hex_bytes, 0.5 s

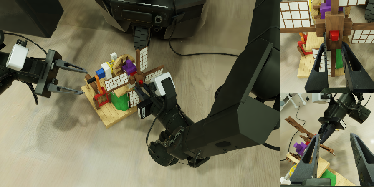R -139 361 288, 98 8 -21, -22 40 -89, 44. L 2 457 339, -55 19 81, 83 8 55, 20. Camera 642, 0 82 58, 100 0 0

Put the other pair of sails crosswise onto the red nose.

8008008008008008008CF8027FC859800800800FFF
